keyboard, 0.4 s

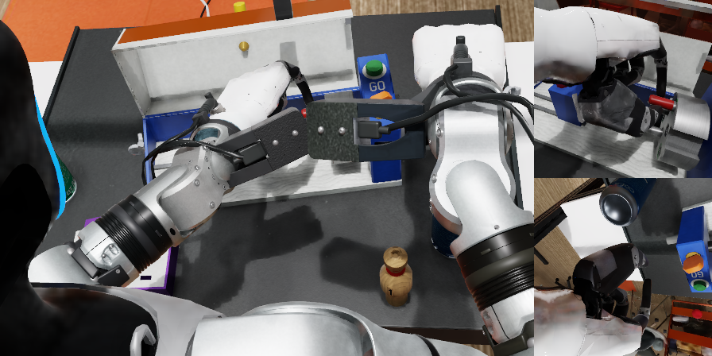R 73 565 481, -7 94 32, 10 -31 94, 20, tips 11 87 182, 0 122 181, -11 83 117, -28 85 117, -46 87 119. L -48 651 546, 57 78 28, 4 31 -95, 10, tips 6 -89 180, -4 -117 177, -16 -83 118, -33 -83 117, -51 -87 118. Camera 740, -13 81 57, 99 16 0

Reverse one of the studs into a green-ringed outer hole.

R> z6 L> d7 r1 x10
